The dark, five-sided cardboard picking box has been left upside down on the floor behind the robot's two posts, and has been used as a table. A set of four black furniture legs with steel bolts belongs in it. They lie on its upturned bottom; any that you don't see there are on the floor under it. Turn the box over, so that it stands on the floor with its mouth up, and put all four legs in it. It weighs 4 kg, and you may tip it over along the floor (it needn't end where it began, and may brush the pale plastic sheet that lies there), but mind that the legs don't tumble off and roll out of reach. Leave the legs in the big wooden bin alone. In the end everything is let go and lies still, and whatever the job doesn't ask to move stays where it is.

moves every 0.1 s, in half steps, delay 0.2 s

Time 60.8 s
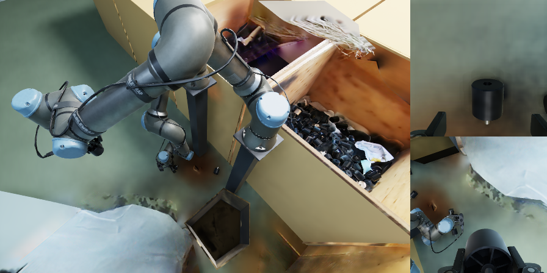C559 R383677342508600500411507456047 L426895403505599511451493587088

hold
L501512504500500500488
L504522509500500500488
L501530508500498500489
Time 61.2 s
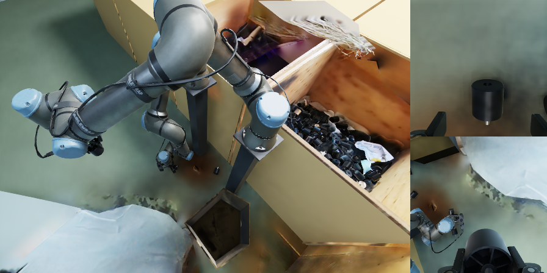C559 R383677342508600500411507456047 L426895403505599511451493587088

L501530508
L503530507
L503530507
L502532506
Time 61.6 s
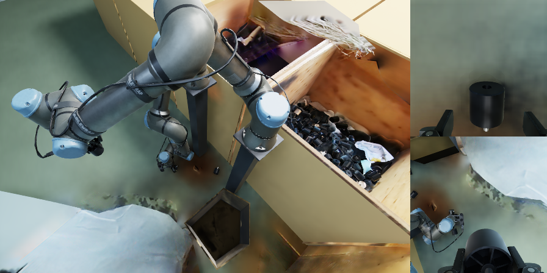C559 R383677342508600500411507456047 L427900404505599511450493586076

L502532506
L503530507
L503530507
L502524506
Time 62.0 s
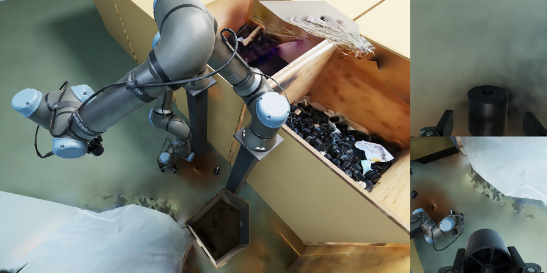C559 R383677342508600500411507456047 L427906405505599511450493586076

L501518504
L501510504
L501506502
L501502504
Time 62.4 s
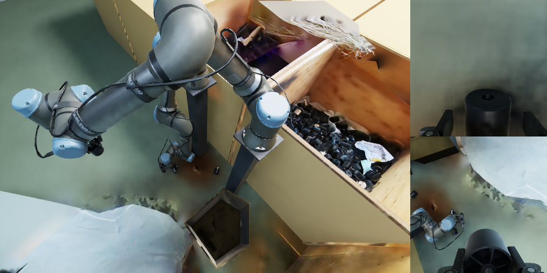C559 R383677342508600500411507456047 L427910406505599511450493586076

hold
L501500502500500500460
L499500496500500500460
L499500498500500500460
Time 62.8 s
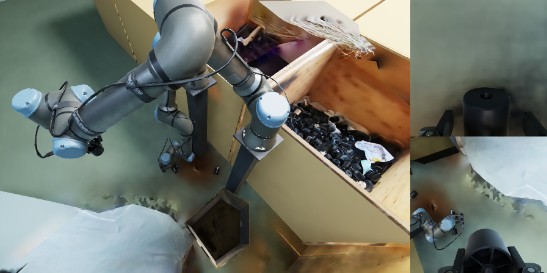C559 R383677342508600500411507456047 L427910406505599511450493586075

L501500504500500500460
L501500504500500500460
L501500502500500500460
L499500498500500500460
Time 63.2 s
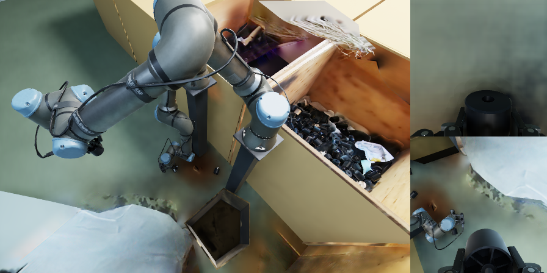C559 R383677342508600500411507456047 L427910406505599511450493586047

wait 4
L500488500
L499476498
L504448488500496500490
L508432476498494501490
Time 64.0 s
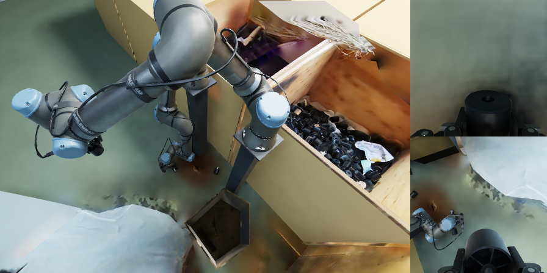C559 R383677342508600500411507456047 L428909407505599511450493586046

L529430465500486500490
L542440453498480501490
L534466465500484500490
L513484484500492500490
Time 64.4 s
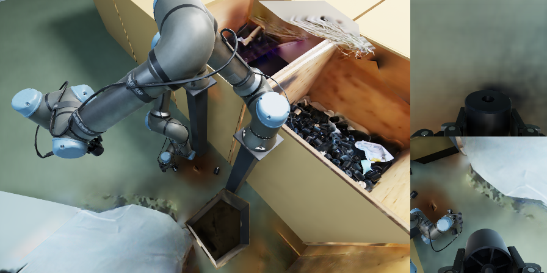C559 R383677342508600500411507456047 L431898403504599511445493584046

L498498494
hold
L499498496
hold
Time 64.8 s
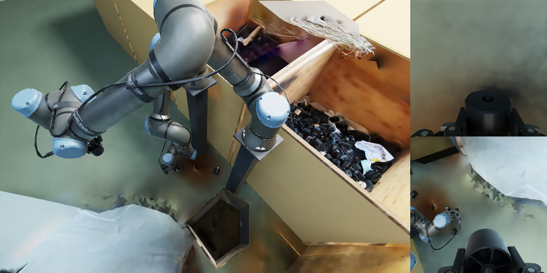C559 R383677342508600500411507456047 L434895400503599512441493580046

hold
L504500494
L518502486498496501490
L538504472498492501490
L563508462497486499490
L582510457497482499490
L601512456497478499490
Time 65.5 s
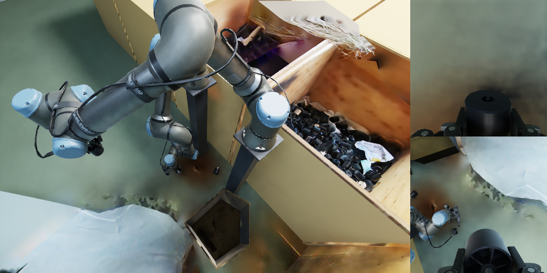C559 R383677342508600500411507456047 L438895396503599511438493578046

L615512459497476499490
L626512465499474498490
L633512478499472498490
L636512489499472498490
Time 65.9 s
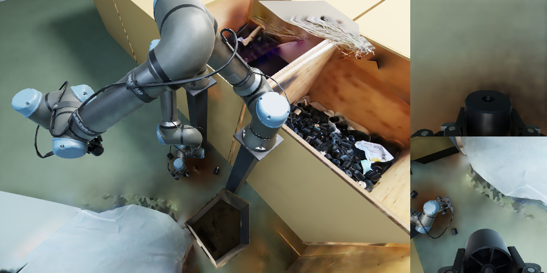C559 R383677342508600500411507456047 L456897388502600510428495569046

L633514504497472497490
L625512513499474496490
L615510524499474498490
L602508531501476497490
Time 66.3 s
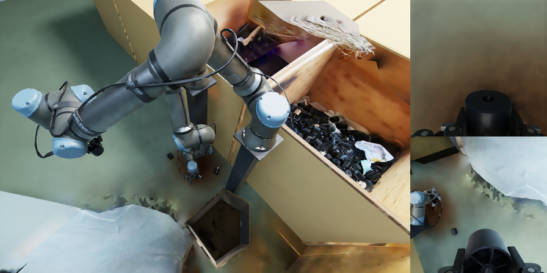C559 R383677342508600500411507456047 L480899385502600509417496556046

L587508535501478497490
L569508533501484497490
L550506528500488500490
L529504519500492500490
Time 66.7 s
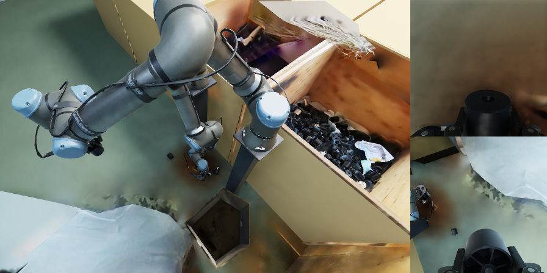C559 R383677342508600500411507456047 L498901390502600509410498543046

L512500508
hold
hold
hold
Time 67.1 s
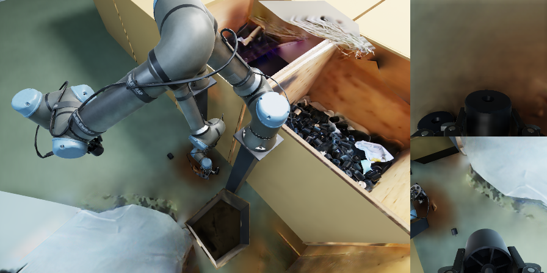C559 R383677342508600500411507456047 L504901393501600510408498538046

hold
L501512502
L501522502499500498490
L499532503
L497532503
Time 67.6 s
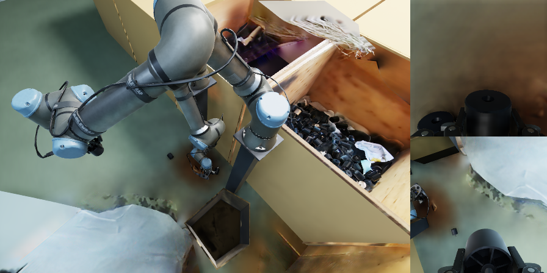C559 R383677342508600500411507456047 L504902393502600509408498538046

L497526503
L497518503
L497512503
L497510503
